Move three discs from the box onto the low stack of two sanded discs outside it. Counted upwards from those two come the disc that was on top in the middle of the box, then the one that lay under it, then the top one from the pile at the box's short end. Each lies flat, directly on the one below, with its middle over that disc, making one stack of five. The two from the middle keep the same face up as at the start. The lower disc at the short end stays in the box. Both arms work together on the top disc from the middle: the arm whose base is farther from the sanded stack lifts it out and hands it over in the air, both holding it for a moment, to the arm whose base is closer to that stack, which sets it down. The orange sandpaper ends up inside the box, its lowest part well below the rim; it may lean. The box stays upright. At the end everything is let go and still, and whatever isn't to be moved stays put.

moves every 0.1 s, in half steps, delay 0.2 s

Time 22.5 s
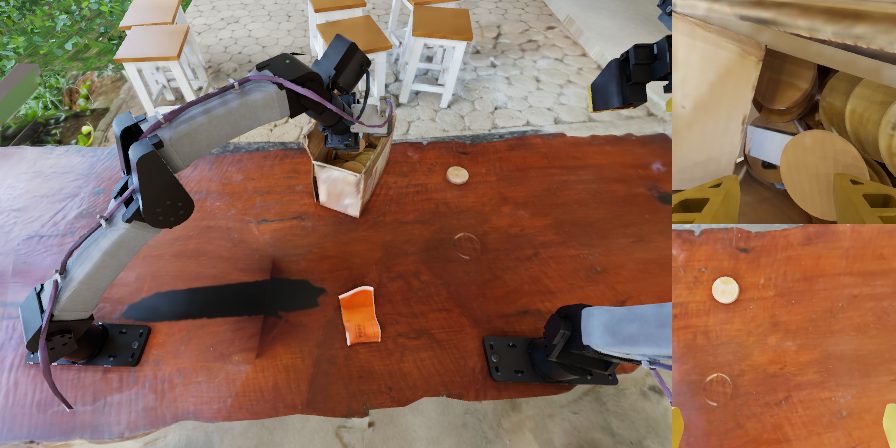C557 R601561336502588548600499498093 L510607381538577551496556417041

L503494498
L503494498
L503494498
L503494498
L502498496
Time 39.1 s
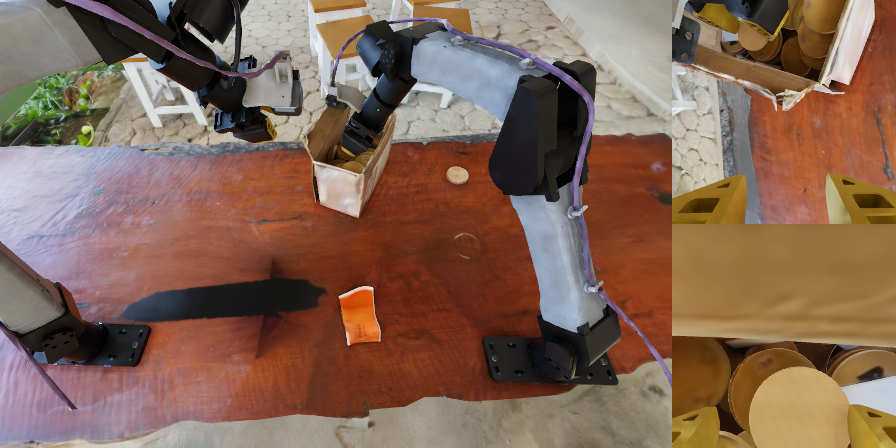C557 R507611378455589512537506593058 L473577352543582538495544410034

R500486514511506502500
R501486516509506503500
R503486515509506503500
R502486513509506503500
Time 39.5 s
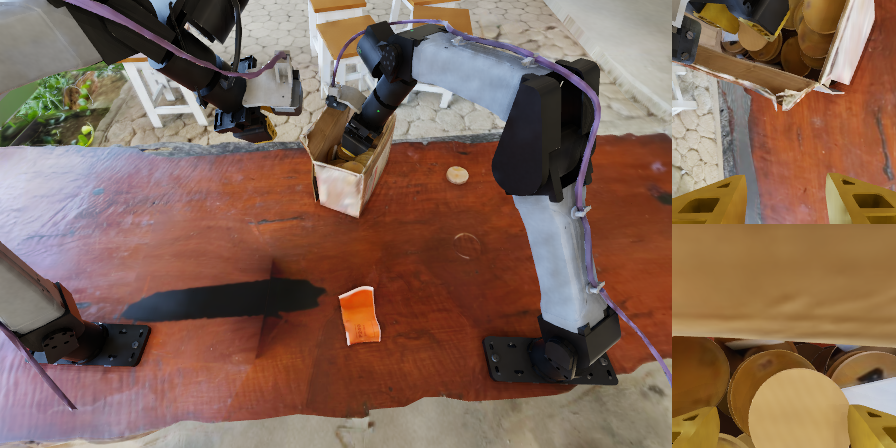C557 R507612378455588513537505593058 L473577352543582538495544410034

R502486513509506503500
R502486513509506503500
R502486513508506502500
R502486513508506502500
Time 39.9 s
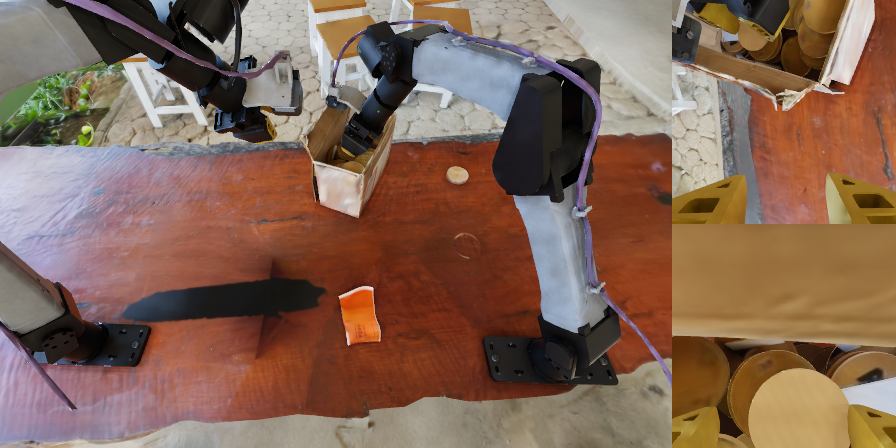C557 R507612378455588513537505593058 L473577352543582538495544410034

R500478514508506502500
R499472513508506502500
R499472513508504502500
R499472513508504502500
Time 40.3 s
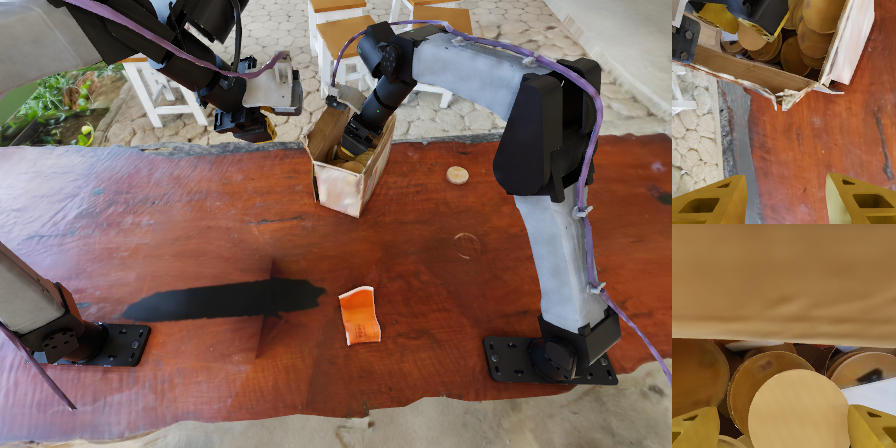C557 R507612378455588514537505593058 L473577352542582538495544410034

R499474513508504502500
R499474513508504502500
R499474513508504502500
R501472512510504500500
R501474512508502502500
R500474510508502502500
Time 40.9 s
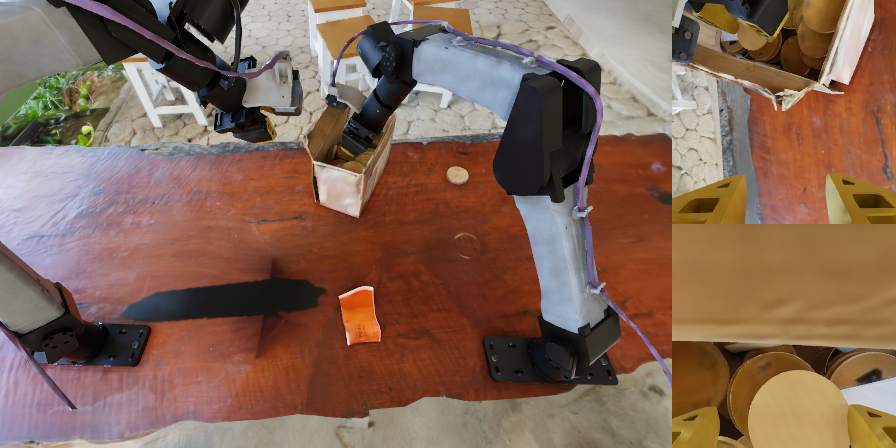C557 R507611378455588514538505592058 L473577352542582538495544410034

R500474510508500502500
R500478507507500503500
R499482503
R499486498
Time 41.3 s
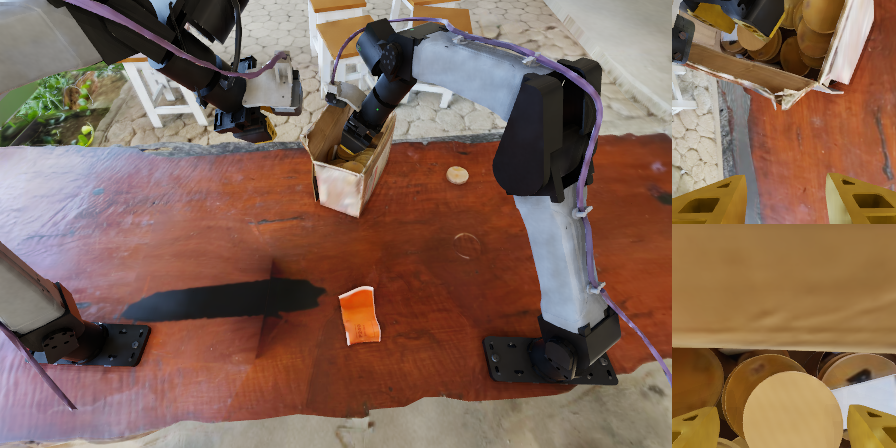C557 R507610379455588516539503592058 L473577352542582538495544410034

R501492497
R502500496
R501506494
R499508496
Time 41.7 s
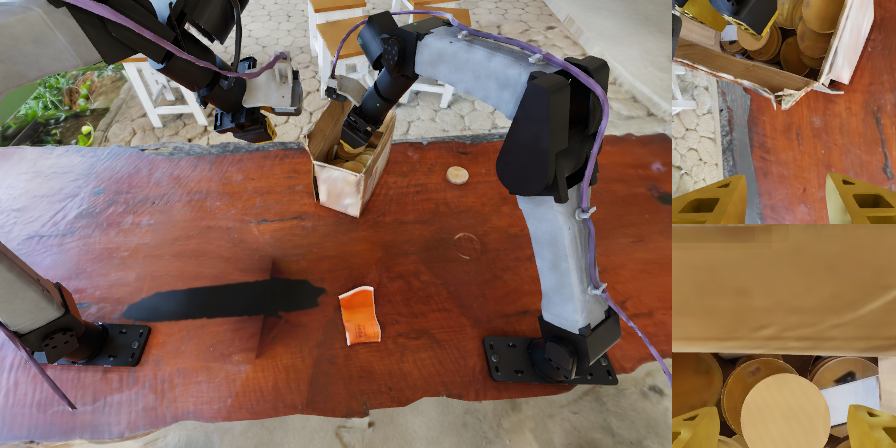C557 R507608380454587519539501592058 L473577352542582538495544410034

R499508496
R502506496
R501506494
R499506496
R499506496
R499506496
R501506497
R501506497
R501504497
R501504497
hold
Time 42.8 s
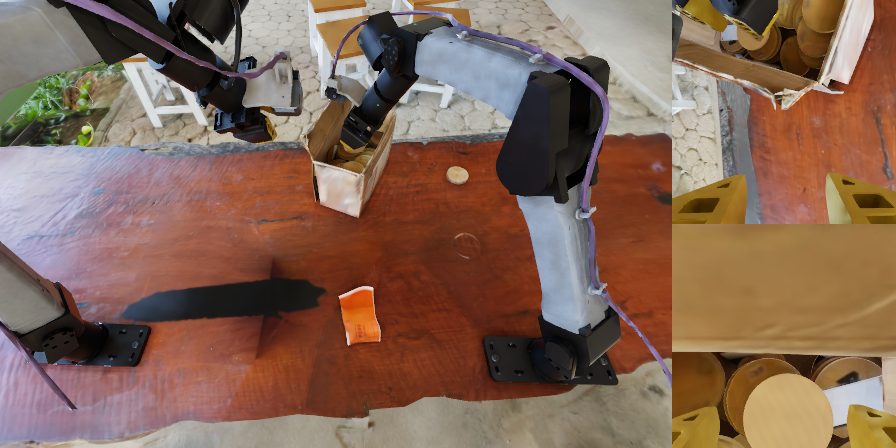C557 R507608380454587518539501592058 L473577352542582538495544410034

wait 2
R501506502
R501512502
R501518502
R501520504
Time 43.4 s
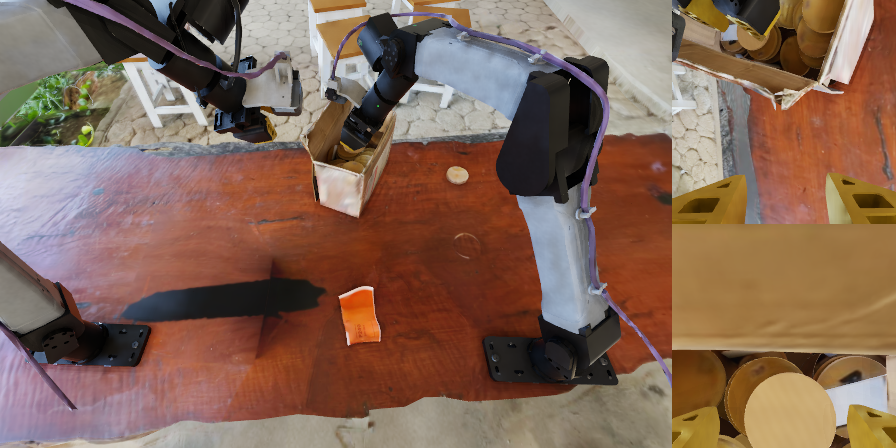C557 R507609379454587518539502592058 L473577352542582538495544410034

R497510507
R497506509
R497512509
R497512509
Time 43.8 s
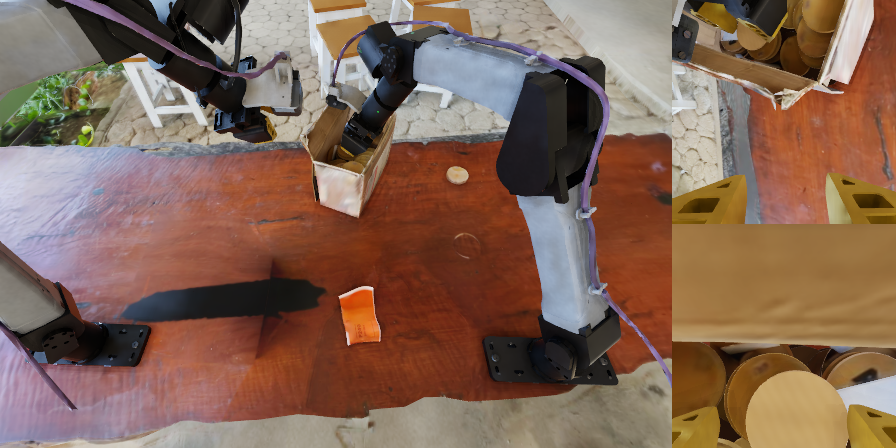C557 R507611378454588516539503592058 L473577352542582538495544410034

R500510510
R500510510
R500510510
R500510510
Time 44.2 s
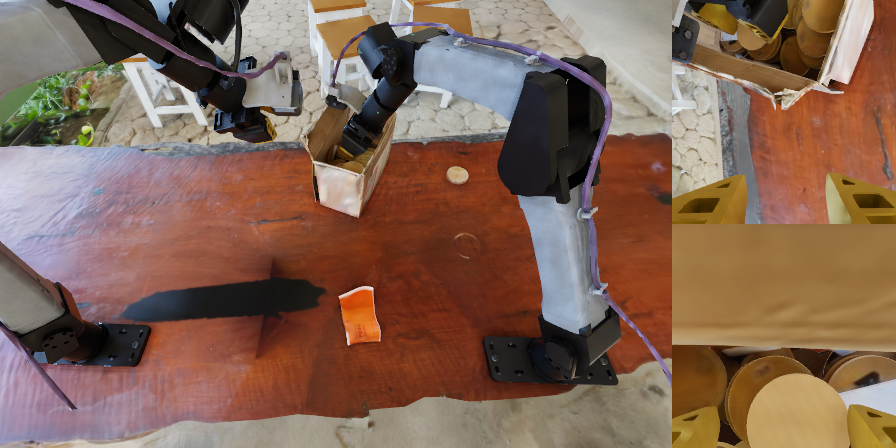C557 R507612378453587516539503592058 L473577352542582538495544410034

R500510510
R500510510
R501510509
R502510506
R503510505
R504510502
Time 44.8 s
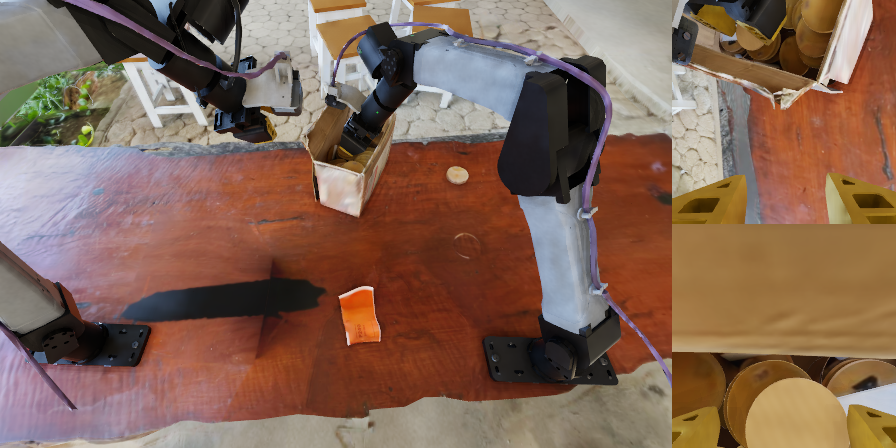C557 R506611379453586517538502592058 L473577352542582538495544410034

R504510502
R504510502
R501500502
R500490500
R506490501502512489500
R513492501505524482500
R518496505504524485500
R517498503502520489500
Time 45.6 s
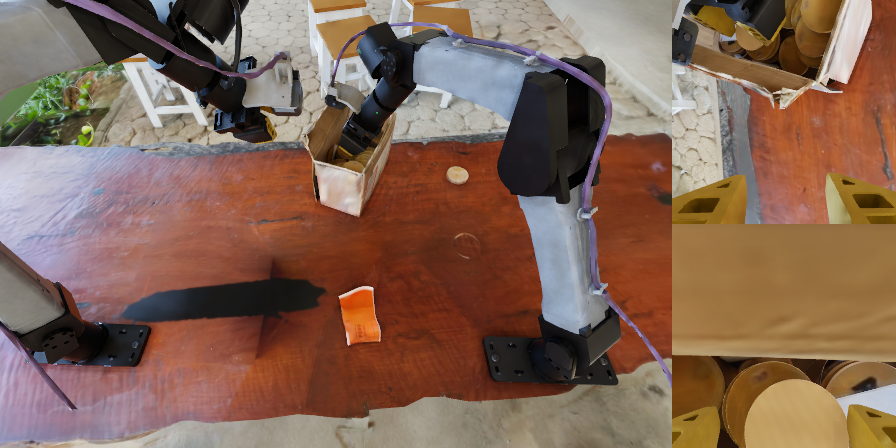C557 R506612379454587519539501592058 L473577352542582538495544410034

R517502500500514493500
R515506497497510495500
R514506495497510495500
R514504495497510495500
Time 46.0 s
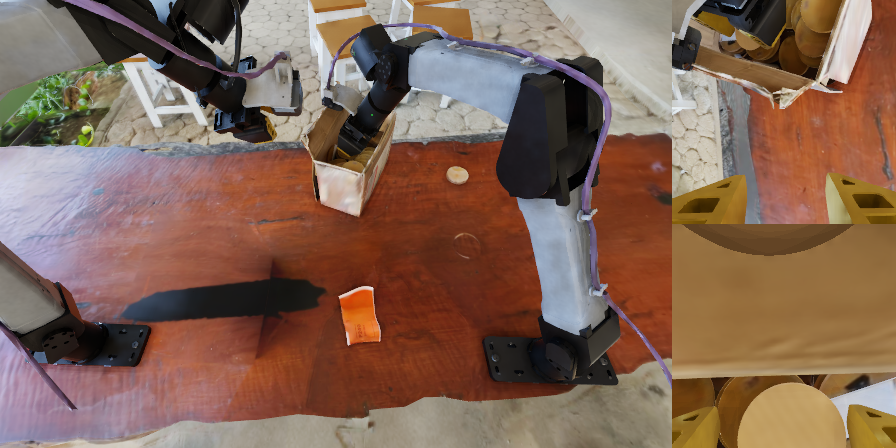C557 R506612380459588524543496590058 L473577352542582538495544410034

R514504495497510495500
R514504495495508496500
R514504495495508496500
R514504495495508496500
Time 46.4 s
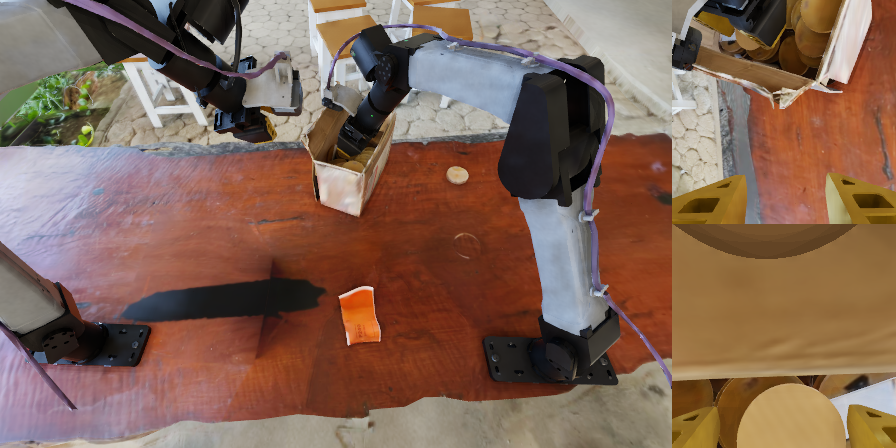C557 R506612380459588525544495590058 L473577352542582538495544410034

R514504495495508496500
R514504495495506496500
R514504495495506496500
R510506493495504496495
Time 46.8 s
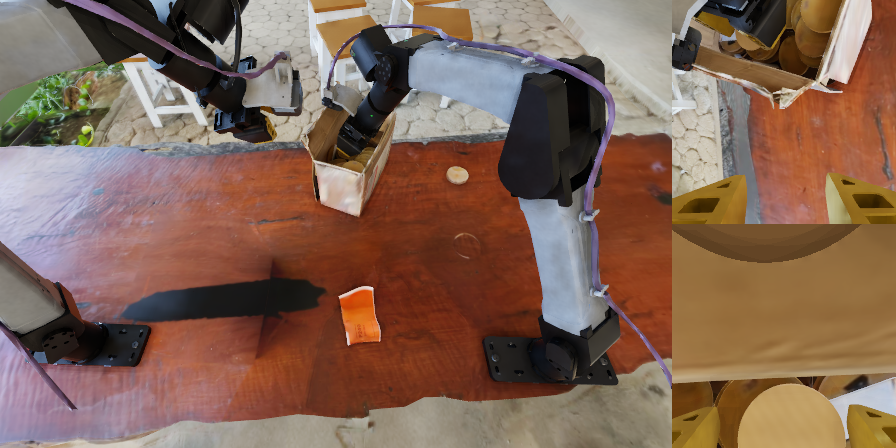C557 R506612380459588525545496589058 L473577352542582538495544410034

R505510494497504495495
R504508492495502496500
R502504492
R502504492496500498495
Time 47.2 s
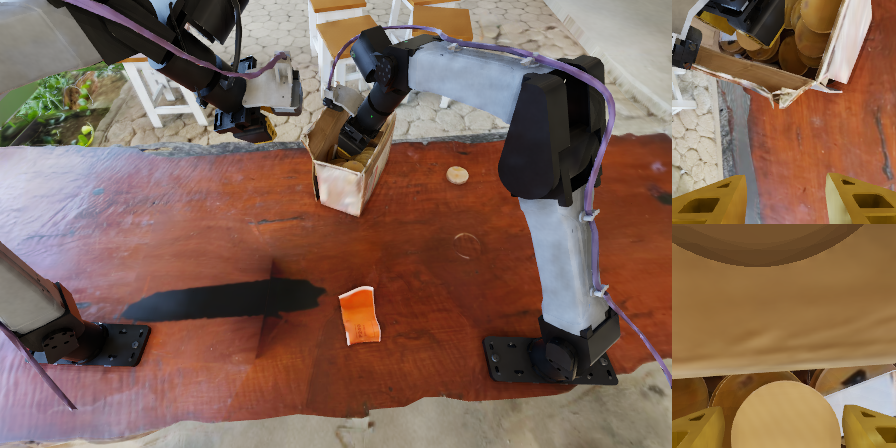C557 R507613381460588526547495588053 L473577352542582538495544410034

R502504492496498498495
R499504491496498498494
R499504491497496499495
R499504491497496499495
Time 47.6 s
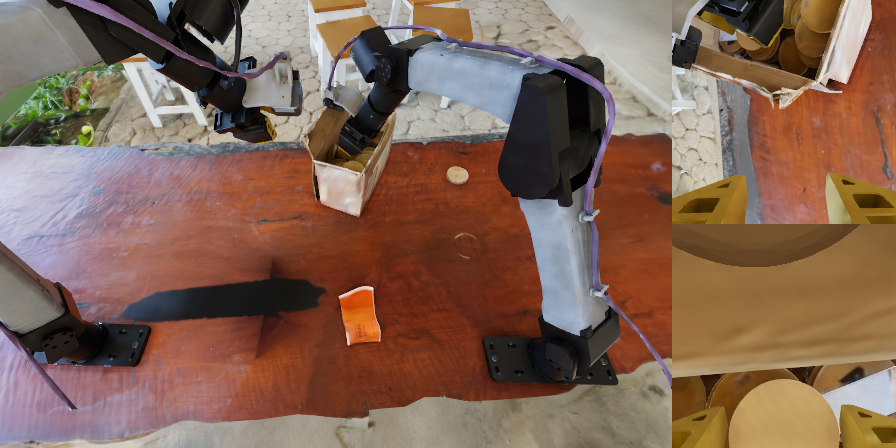C557 R507613381461588526548495588051 L473577352542582538495544410034

R499504491497496499507
R500504493
R498502494
R498502494
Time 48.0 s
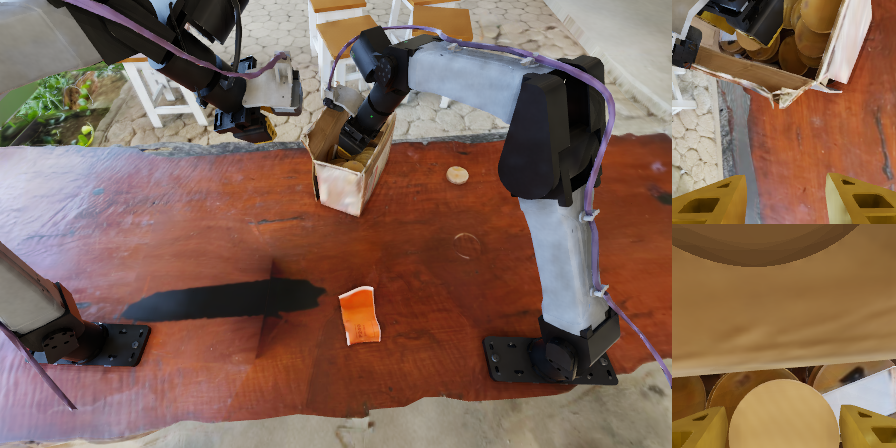C557 R507613381461588526548495588050 L473577352542582538495544410034

R498502494
R498502494
R499502496
R499502496
R499502496
R499502496
R499502496
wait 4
R497496495
R494488492498498501500
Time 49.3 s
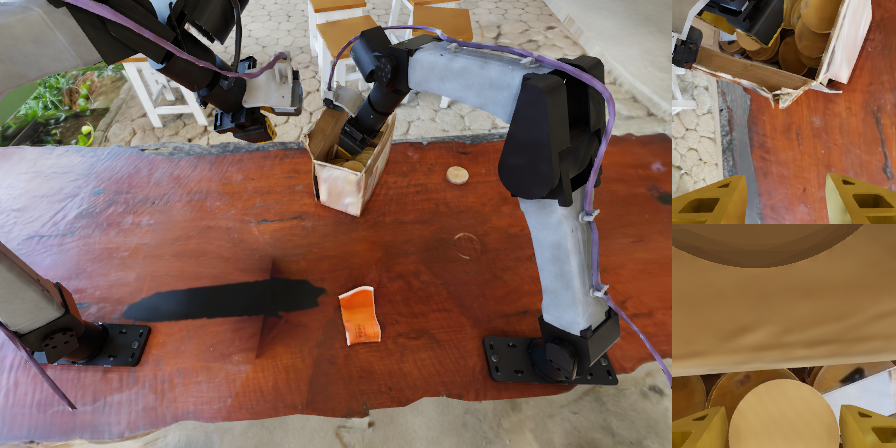C557 R507613381461588526547495588050 L473577352542582538495544410034

R489484484488492508500
R485478474480486514500
R476474468475480520500
R465472473477480526500
R466484479479482526500
R471494483480484524500
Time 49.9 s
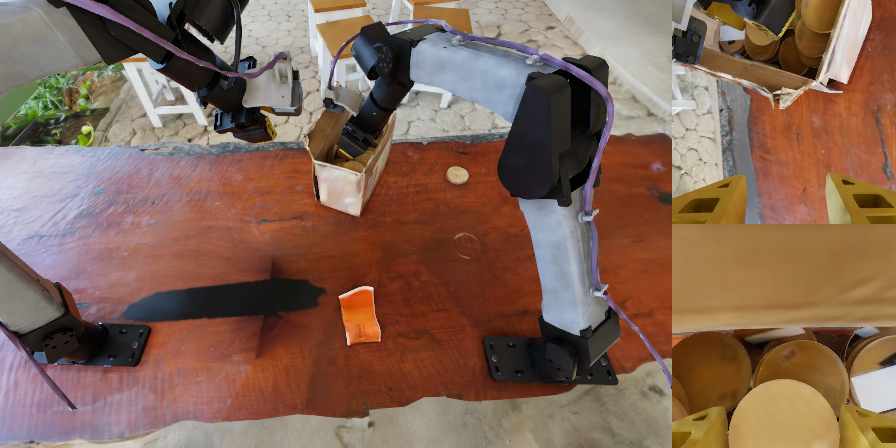C557 R506610374458590513541506591050 L473577352542582538495544410034

R474496491486488522500
R473494499492490520500
R473492504495492521500
R475494505496492519500
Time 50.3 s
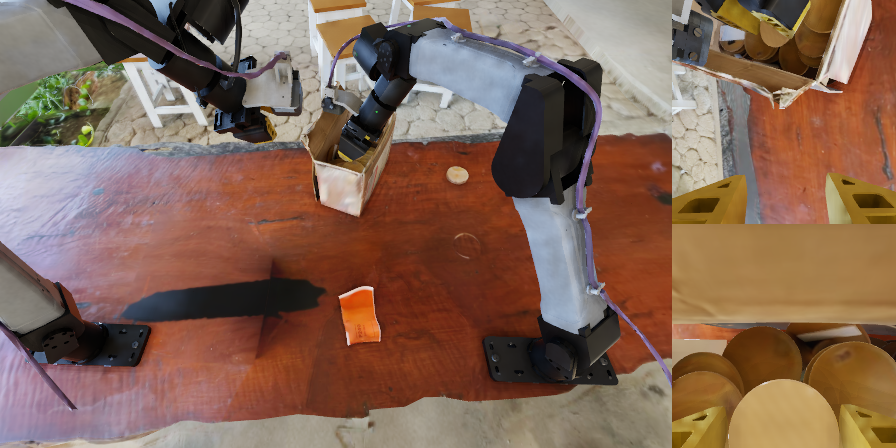C557 R504609368451587499534519592050 L473577352542582538495544410034

R474494508496494519500
R476500511499496516500
R479506515500498514500
R481508518502500513500
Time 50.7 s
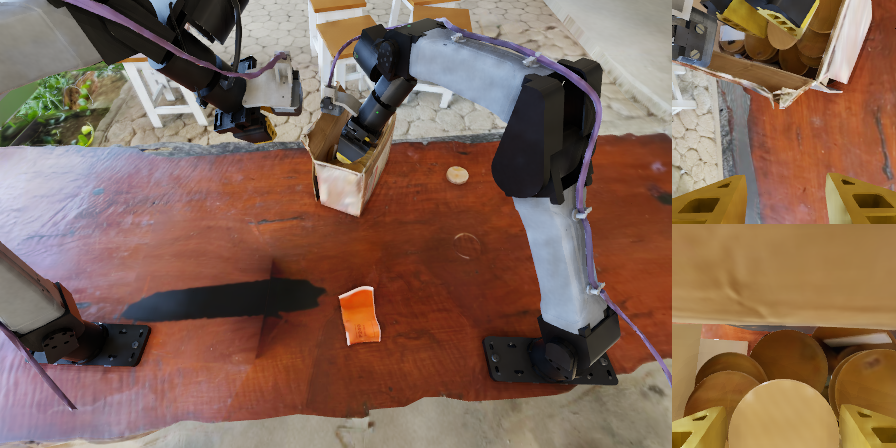C557 R503608366448585494529525592050 L473577352542582538495544410034

R481508518502500511500
R481506518502500511500
R481502518502500511500
R482502520504500512500
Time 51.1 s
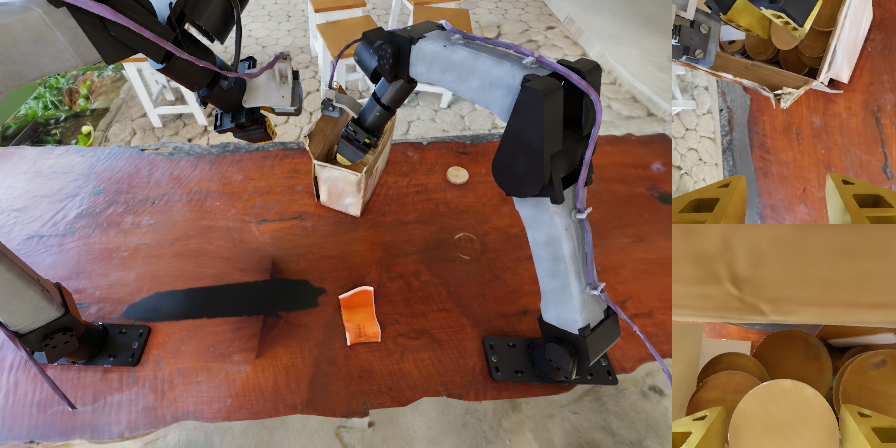C557 R503609365447585493529526592050 L473577352542582538495544410034

R480502521505500511500
R481502518504500509500
R485504517505500507500
R488500518505502507500
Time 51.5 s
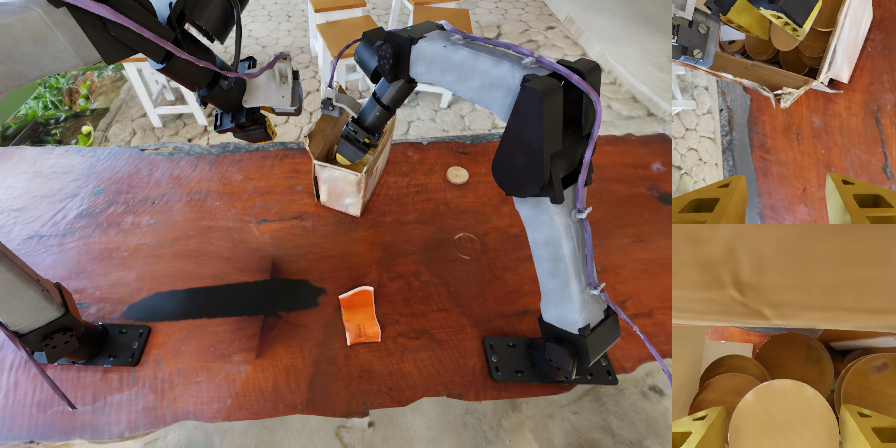C557 R502609365446584492528527592050 L473577352542582538495544410034

R491498516505502504500
R495496513
R498496508
R501496504
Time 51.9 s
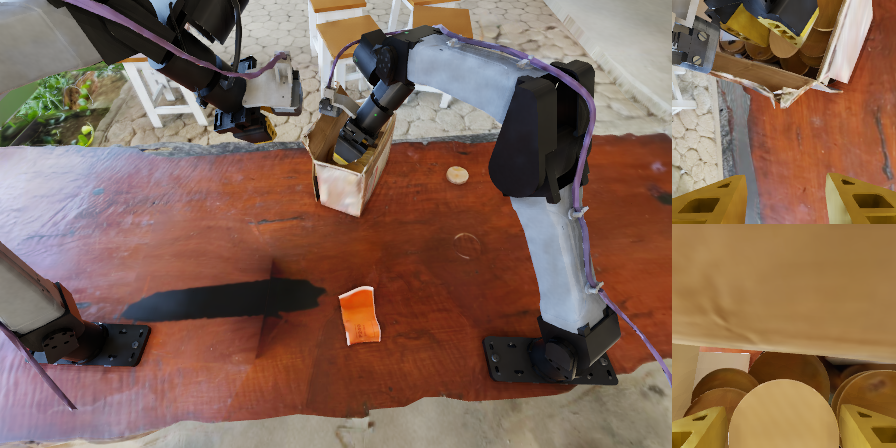C557 R501610366443582492527527592050 L473577352542582538495544410034

R503496501
R503496501
R503496501
R503496501
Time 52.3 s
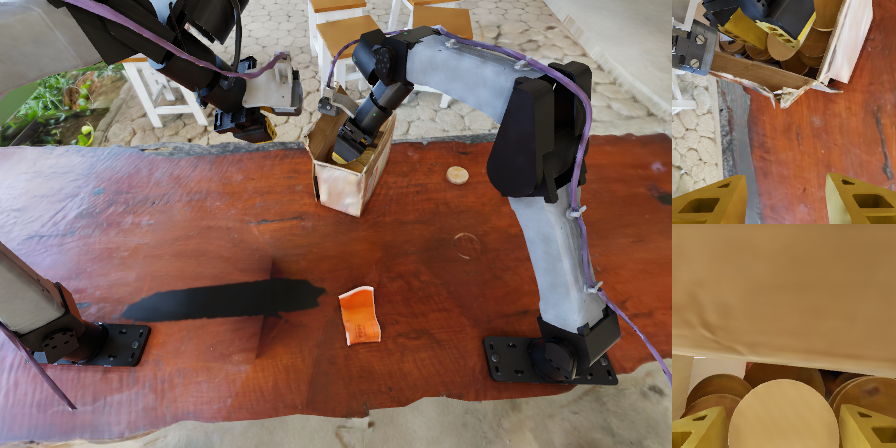C557 R500610367443582493527527592050 L473577352542582538495544410034

R503496501
R503496501
R503496501
R503496501
R503496501
R502496499
R502496499
R502496499
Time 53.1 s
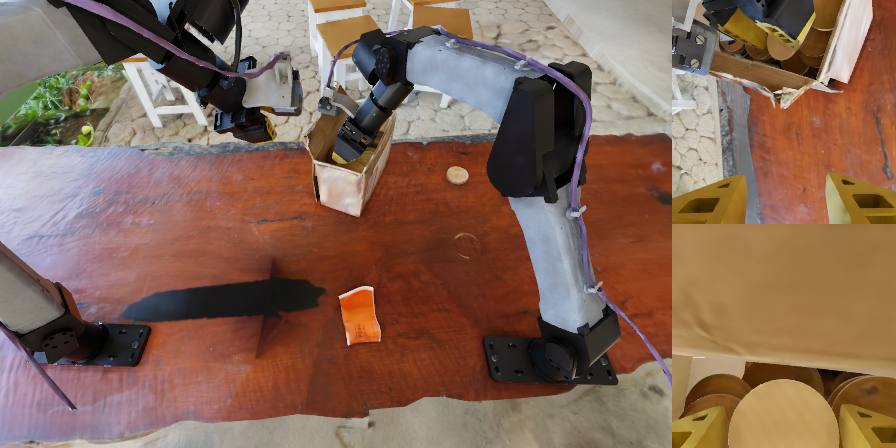C557 R501610367443582493528527592050 L473577352542582538495544410034

R502496499500500500514
R502496499
R502496499500500500496
R502496499500500500494
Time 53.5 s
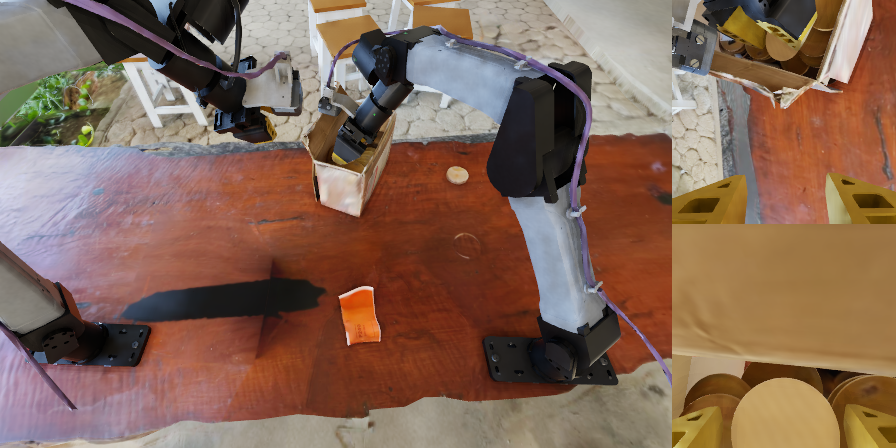C557 R501610367443582493528526592059 L473577352542582538495544410034

R502496499500500500494
R502496499
R502496499
R502496499
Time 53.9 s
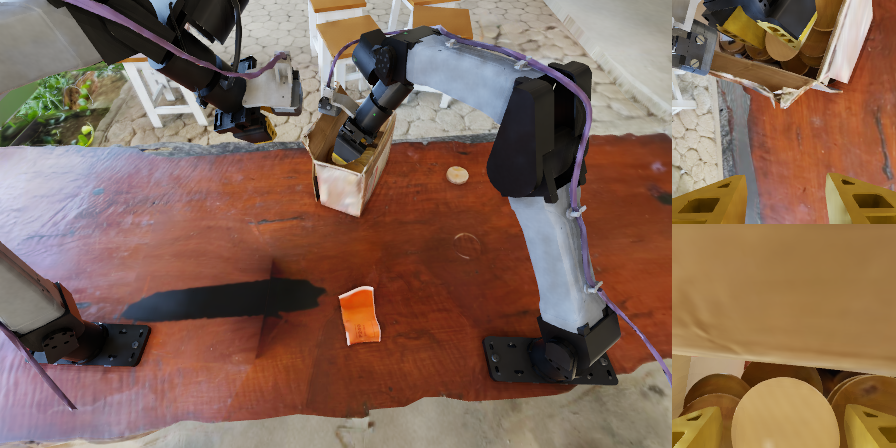C557 R501610367444582493528526592054 L473577352542582538495544410034

R502496499
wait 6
R500496500501500502508
R500496500501500502508
R499498498501500502505
hold
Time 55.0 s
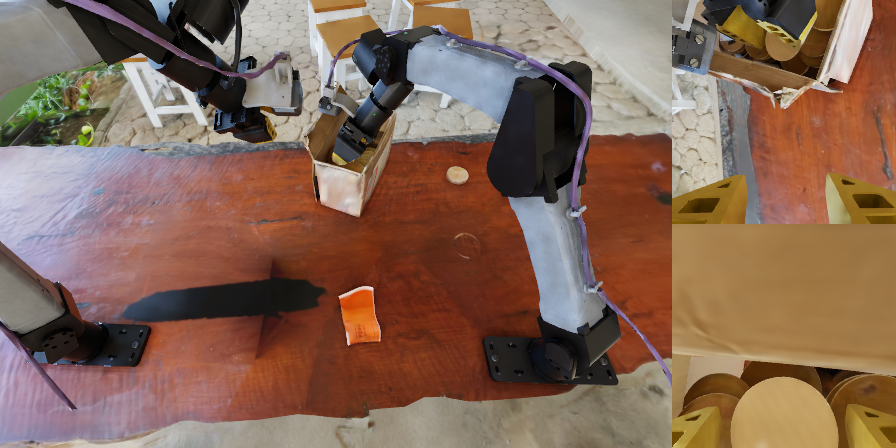C557 R501610368443582494528526592058 L473577352542582538495544410034

hold
hold
hold
hold
hold
